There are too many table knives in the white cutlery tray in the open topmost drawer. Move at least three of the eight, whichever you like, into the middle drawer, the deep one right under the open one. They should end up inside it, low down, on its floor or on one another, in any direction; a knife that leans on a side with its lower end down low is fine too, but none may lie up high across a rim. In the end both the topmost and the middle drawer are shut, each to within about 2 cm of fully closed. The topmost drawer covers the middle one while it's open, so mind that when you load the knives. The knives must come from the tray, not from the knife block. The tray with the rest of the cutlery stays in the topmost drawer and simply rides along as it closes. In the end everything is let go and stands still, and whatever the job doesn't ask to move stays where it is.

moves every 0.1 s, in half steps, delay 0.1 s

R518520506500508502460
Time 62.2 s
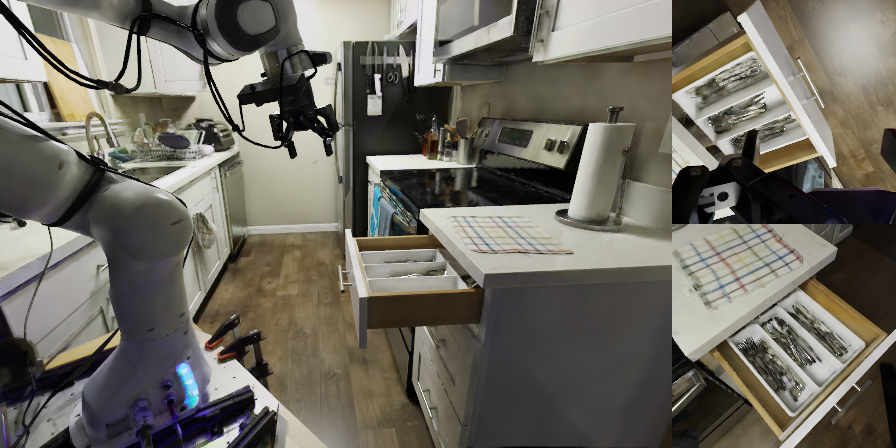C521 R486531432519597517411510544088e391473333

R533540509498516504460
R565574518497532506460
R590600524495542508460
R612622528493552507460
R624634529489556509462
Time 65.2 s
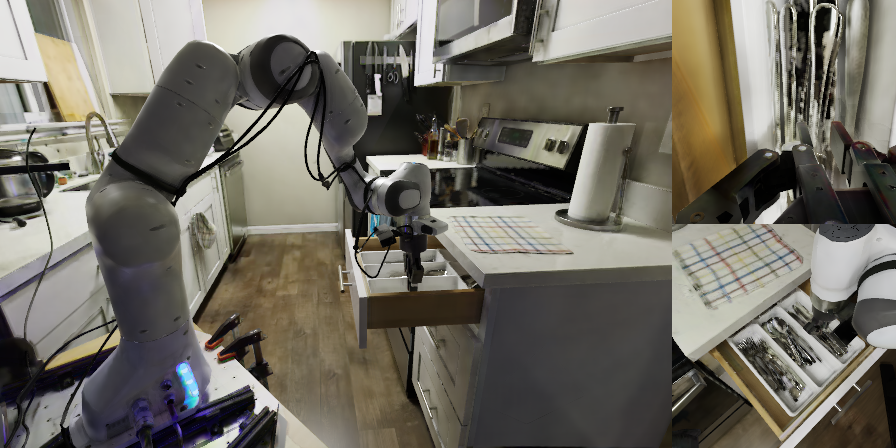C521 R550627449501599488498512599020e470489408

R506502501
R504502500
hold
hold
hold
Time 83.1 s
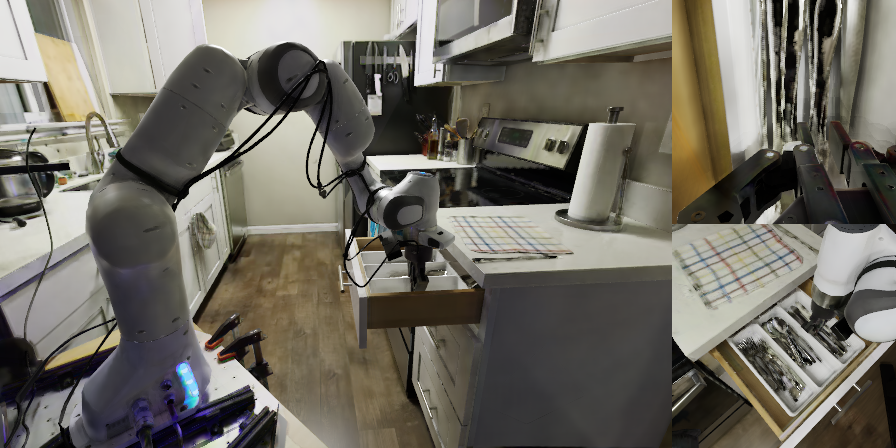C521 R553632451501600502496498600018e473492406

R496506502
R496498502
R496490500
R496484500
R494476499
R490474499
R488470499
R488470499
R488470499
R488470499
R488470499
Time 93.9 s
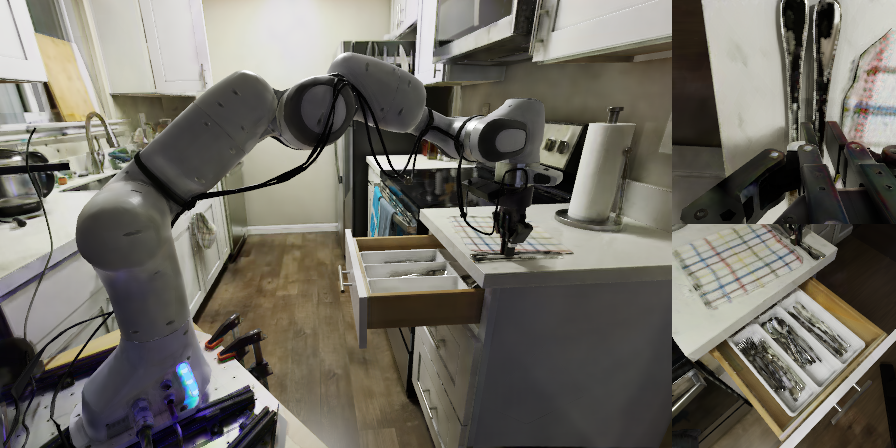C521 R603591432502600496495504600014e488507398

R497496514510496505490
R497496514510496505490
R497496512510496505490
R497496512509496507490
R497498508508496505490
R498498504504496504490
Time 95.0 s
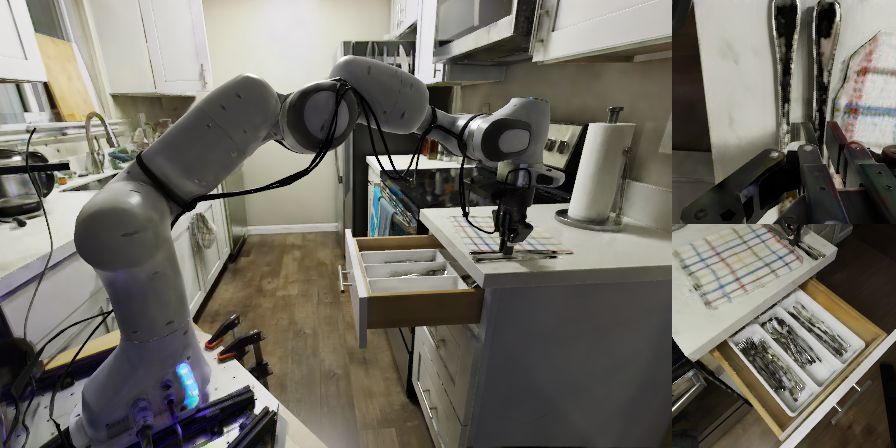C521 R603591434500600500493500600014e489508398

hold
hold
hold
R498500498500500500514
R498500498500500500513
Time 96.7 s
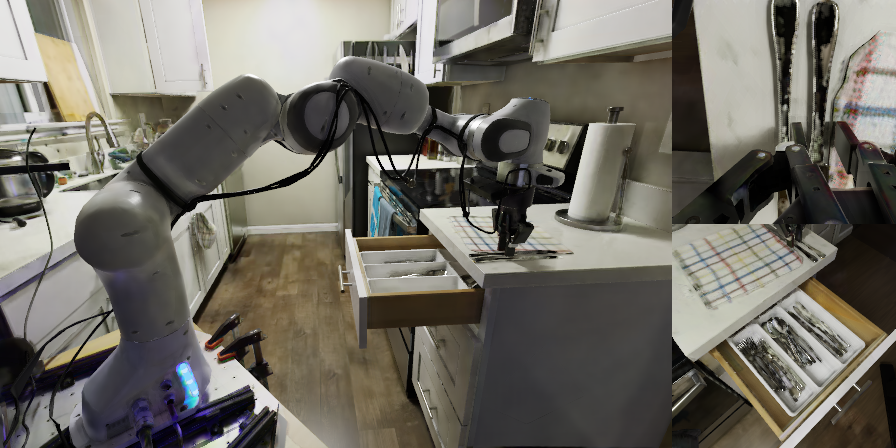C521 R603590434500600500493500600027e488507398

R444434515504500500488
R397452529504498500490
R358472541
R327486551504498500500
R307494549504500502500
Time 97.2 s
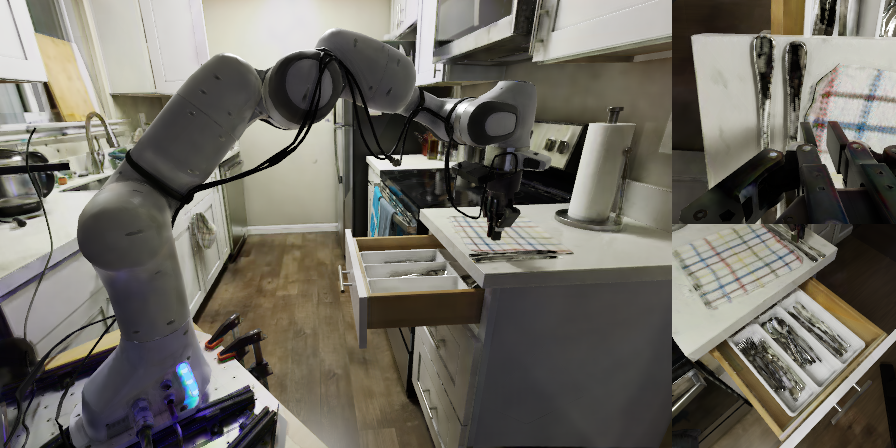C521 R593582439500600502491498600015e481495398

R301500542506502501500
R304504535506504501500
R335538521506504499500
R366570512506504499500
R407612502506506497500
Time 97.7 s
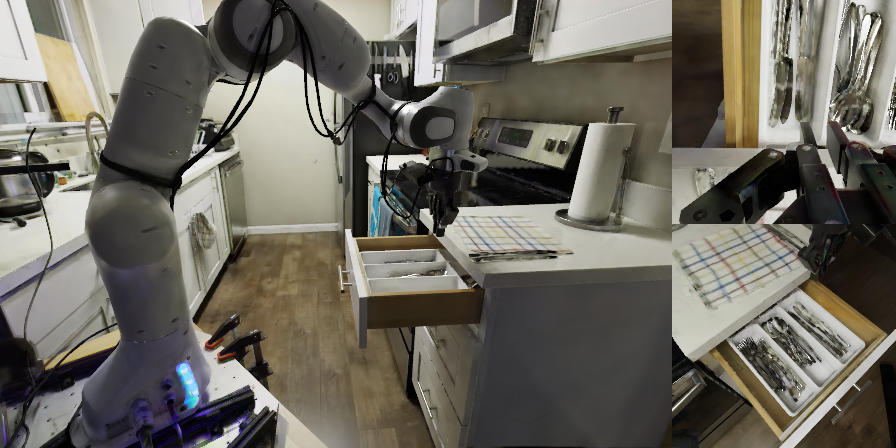C521 R562585449498600505488495599015e463478397

R438644496506506497500
R462648499504506496500
R480642504
R495626512
R507612517
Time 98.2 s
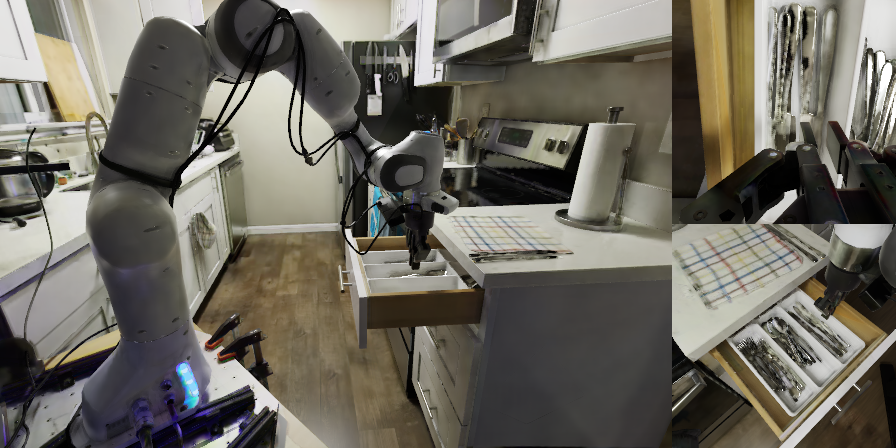C521 R550609448498600507490493599015e463478399

R513590517
R515572515
R517550516
R520536518
R520520518
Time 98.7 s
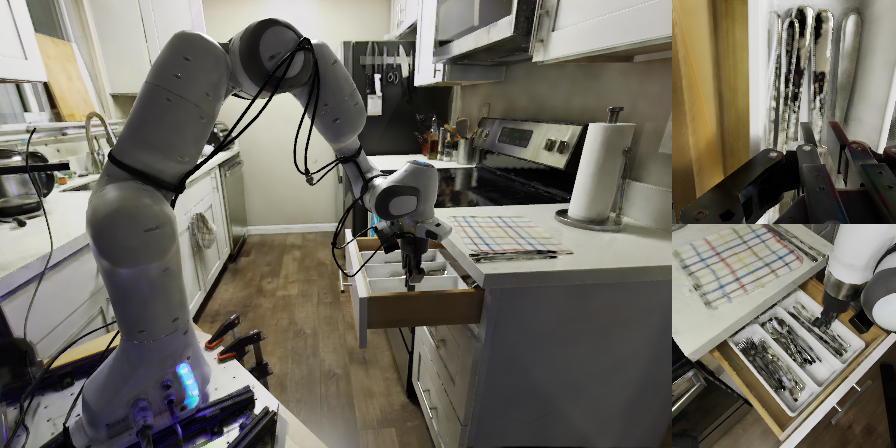C521 R548625449498600507490493599015e468485403

R521510516
R521506516
R519504514
R519504514
R519504514
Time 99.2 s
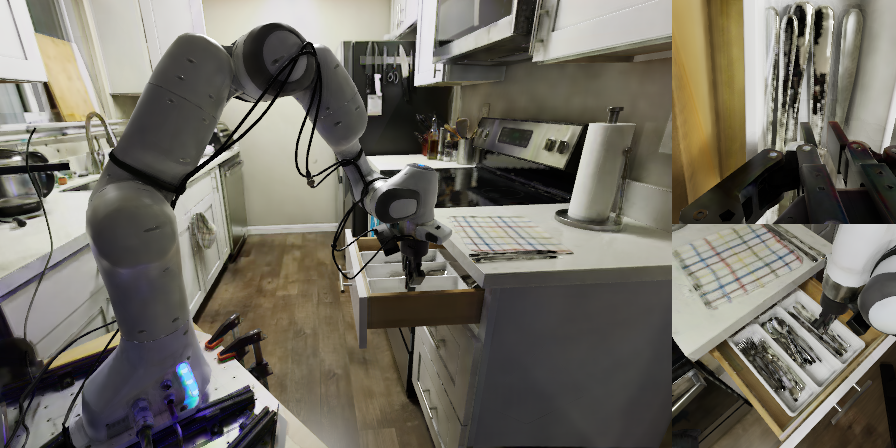C521 R549626449499600507490493599015e469486404

R515506511
R511506507
R506504505
hold
hold
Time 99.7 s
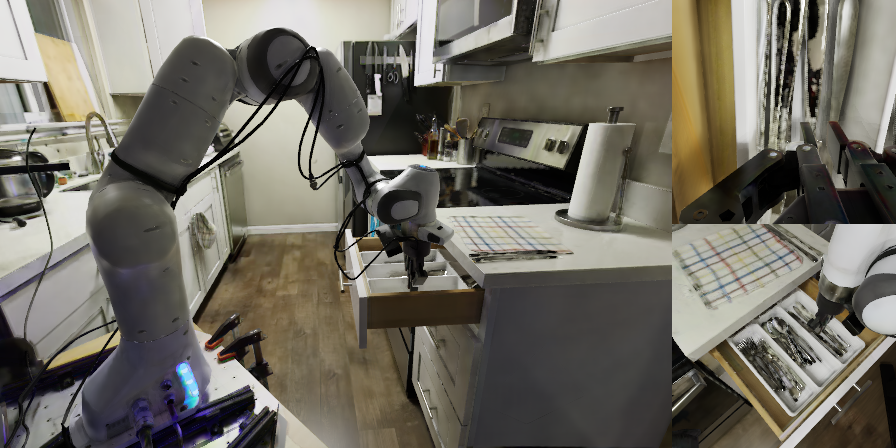C521 R551627451500600508490492599015e470487404

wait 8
R498508498
R496518498
R496524498
R496530496
R498530498
R500528498
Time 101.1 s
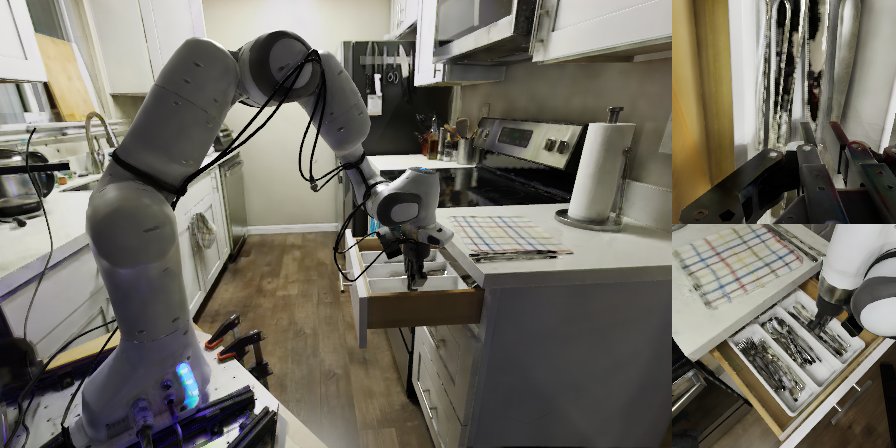C521 R551629451499600508490492599015e471488405

R500524500
R502522500
R502520500
R502518500
R504516502
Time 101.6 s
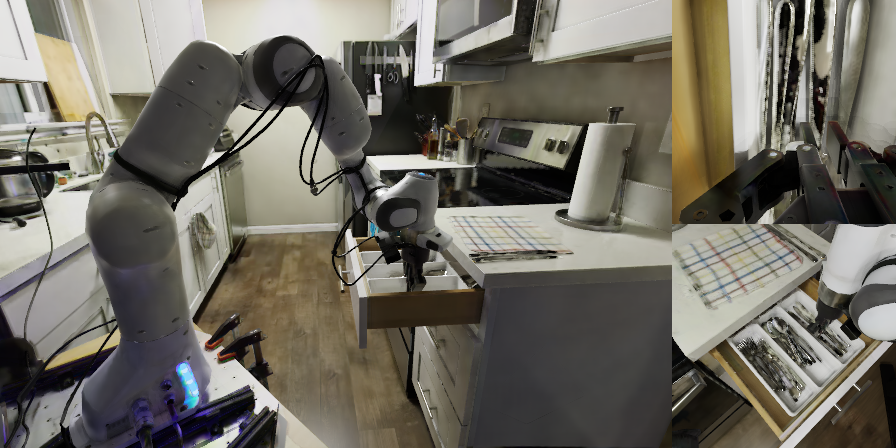C521 R550632451499600508490492599015e472490405

R504516502
R504514502
R504512502
R506510503
R506508503
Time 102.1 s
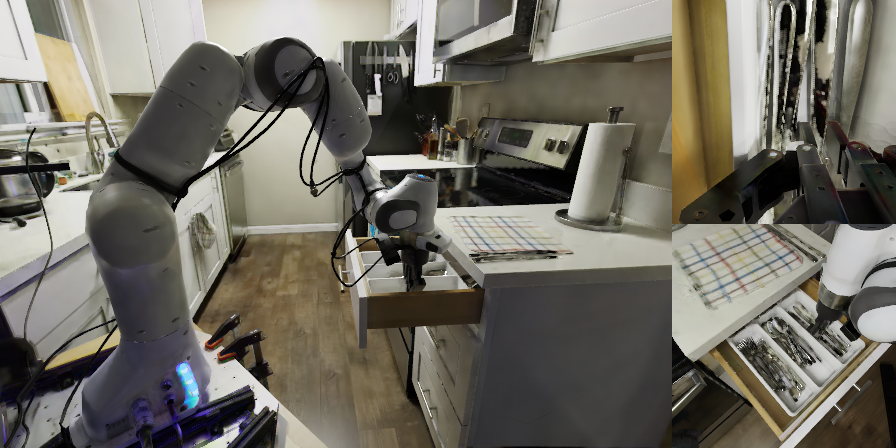C521 R550633451499600508490492599015e472490406

R506508503
R504506502
R504504500
hold
hold
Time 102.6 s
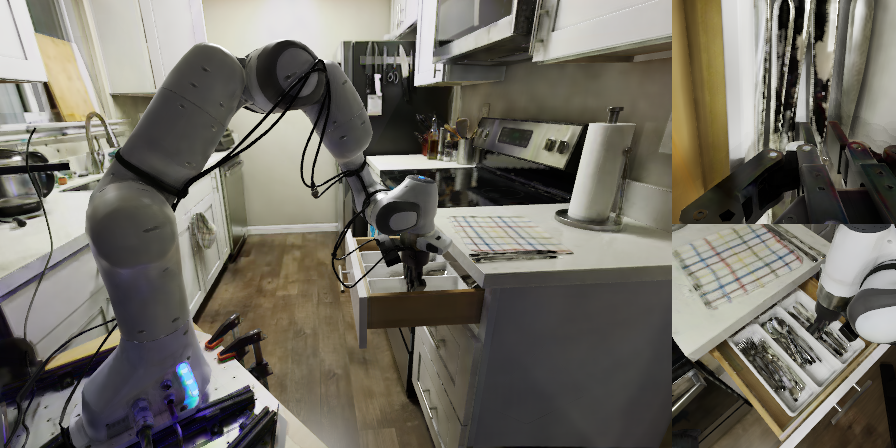C521 R551634451500600508490492599015e473491406

hold
hold
R498500498498500500485
R498500498498500500485
R498500498498500500487
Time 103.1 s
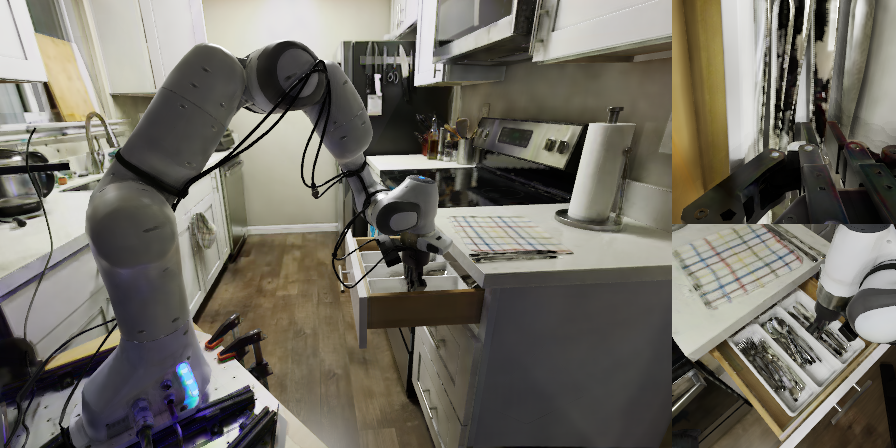C521 R551634451500600508490492599012e473491406

R498500498498500500489
R498500498498500500489
R498500498498500500489
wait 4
R498474496
R499448494496500500490
R493416491494502501490
R485384491492504501490
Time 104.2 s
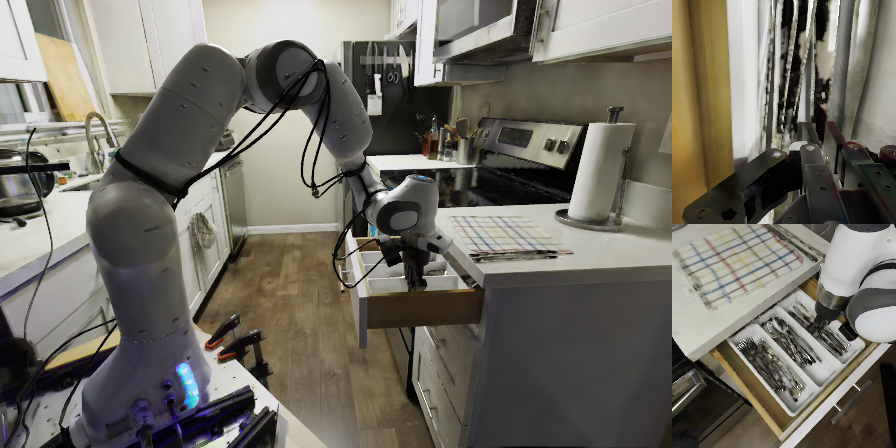C521 R551633450500600507490493599011e472490406

R455364488492506501490
R427358483490506501490
R411376480492506501490
R408396478492506501490
R424422477494506501490
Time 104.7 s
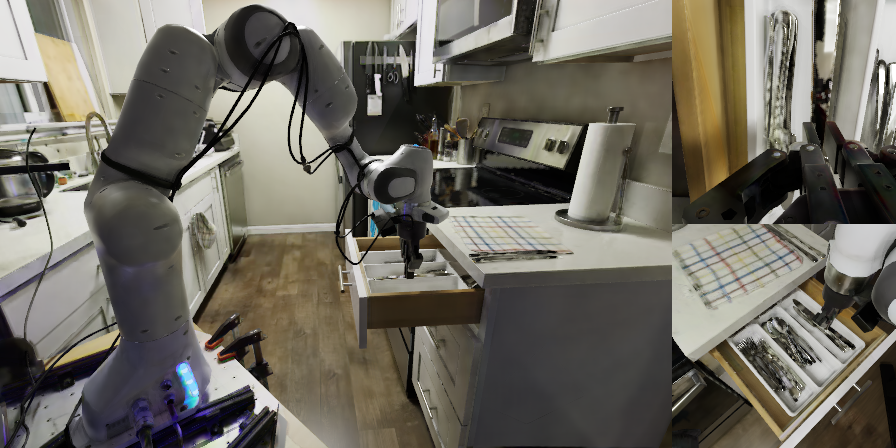C521 R546614450500600502491498600011e462480403

R440442477496506500490
R460462480
R471474483
R481480488
R485484493
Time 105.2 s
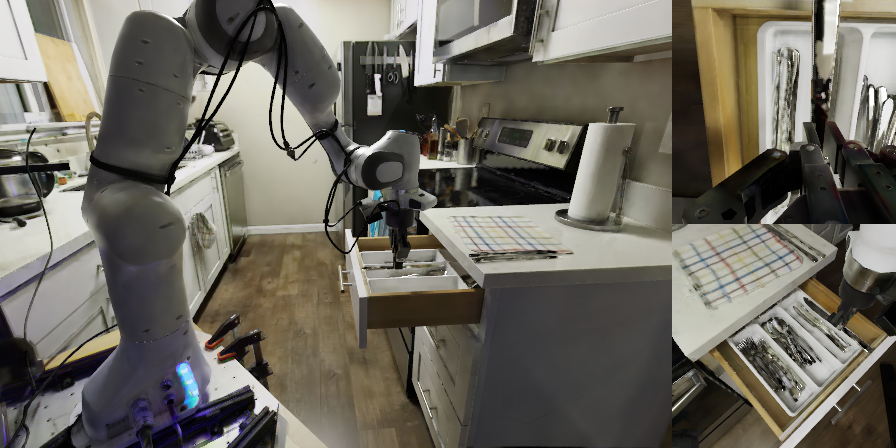C521 R539607448500600500492500600011e455473399

R486484495
R488482495
R488482497
R490486497
R494492497
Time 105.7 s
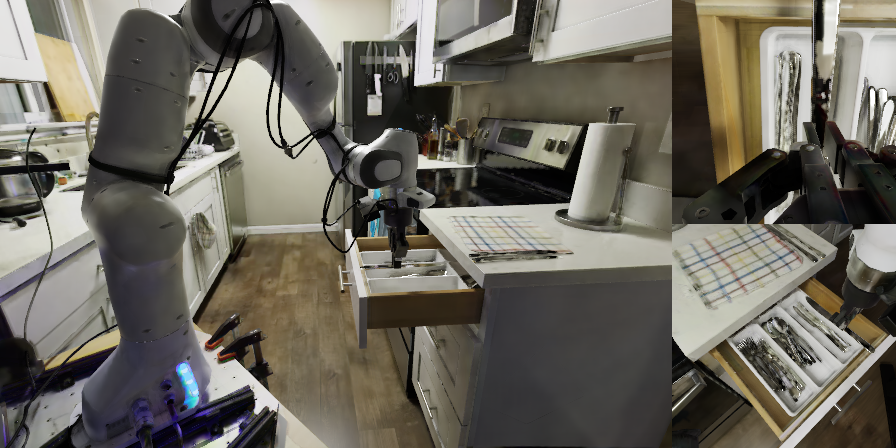C521 R538605447501600500493500600011e454472398

R496498498
hold
R502504500
R504504500
R504502502
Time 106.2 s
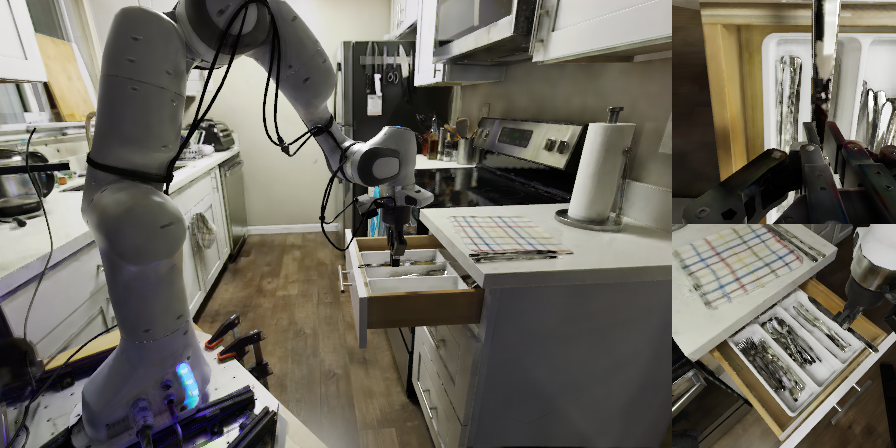C521 R537604447500600500494500600011e452471397

R504502502
R504502502
R504502502
R504502502
R504502502
R504478502
R504452502
R506408501
R504370500
R529364495
R553376489
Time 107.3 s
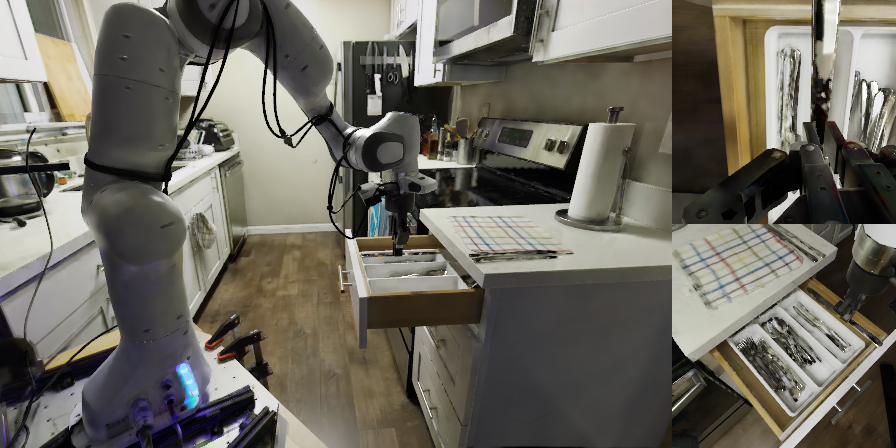C521 R539594447500600499493501600011e451470395

R596420481
R633462476
R659494468
R677514470502494504490
R680524466502494504490
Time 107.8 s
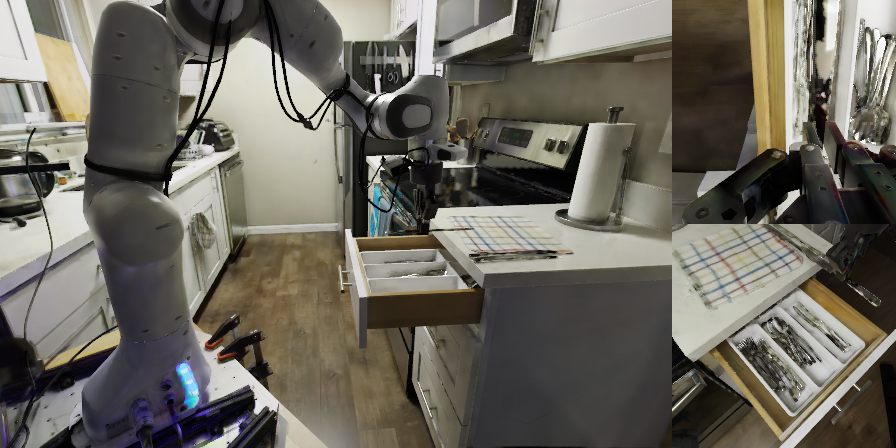C521 R556578441502600498496502600011e453470393

R680524466504494504490
R675520455506494505490
R669516449506494505490
R657516446508494503490
R649520447508494503490
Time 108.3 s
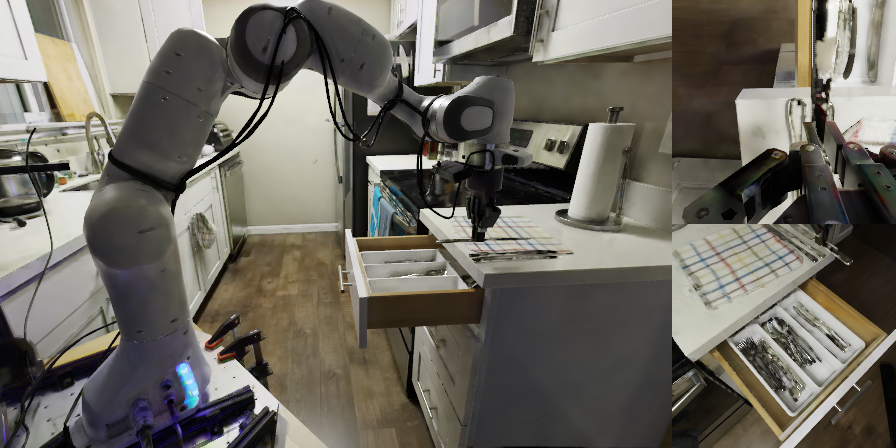C521 R585580428501600496496504600011e472485396

R615538466508494503490
R586552486508492503490
R556558507508492501490
R534554519510492501490
R520540522510492501490
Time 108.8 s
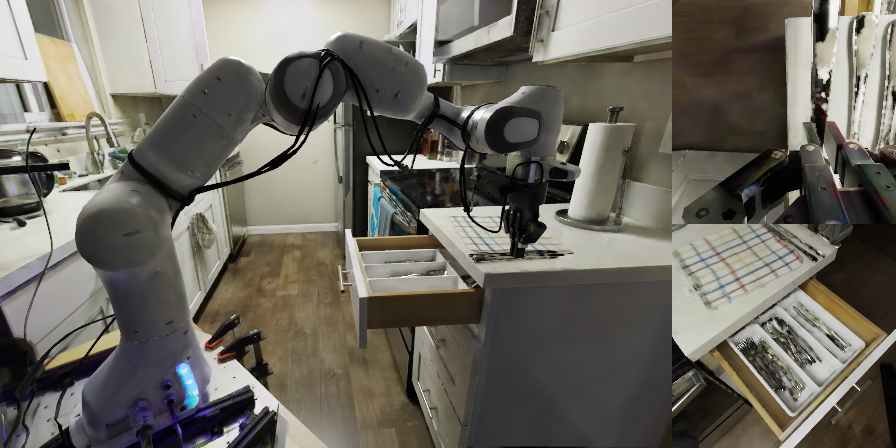C521 R601586419500600495496505600011e485499395

R516526520510494499490
R515514517510494499490
R515508517512494499490
R515506517512494499490
R513506517512494499490
